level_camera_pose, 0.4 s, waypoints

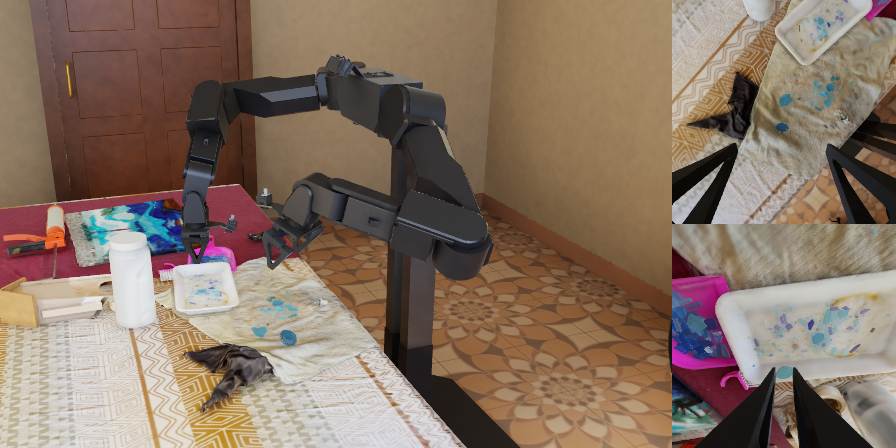R -358 727 1737, -2 100 -1, 12 0 -99, 19. L -108 592 1429, -35 92 19, 47 0 88, 99. Base. Camera 805, 0 34 94, 100 0 0
R410682684498600499512500401019 L473648607465592519547500588099 B500500500

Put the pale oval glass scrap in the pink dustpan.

R408684706499600500521501402017 B500500501
